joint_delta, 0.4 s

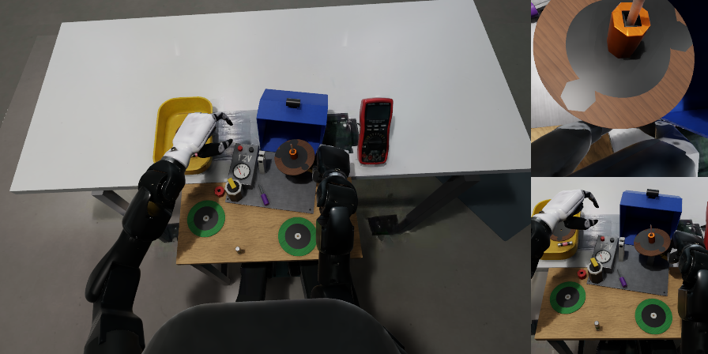R joints -42 11 -15 2 -101 11 55, 532 -114 57, 25 29 -92, 95 -24 19, 0, tips -6 97 165, -6 127 173, -16 96 119, -34 97 119, -51 98 109. L joints -50 30 -25 3 30 19 -21, 576 95 177, 35 -62 -70, 87 -7 50, 31, tips -14 92 170, -15 148 177, 1 103 121, 22 107 121, 38 109 117. Camera 154 -11 853, 40 3 -91, -2 -100 -5

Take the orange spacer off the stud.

R500500498505500500506500t500500500i500500500 L456448525485474561364507t500501500i500500500
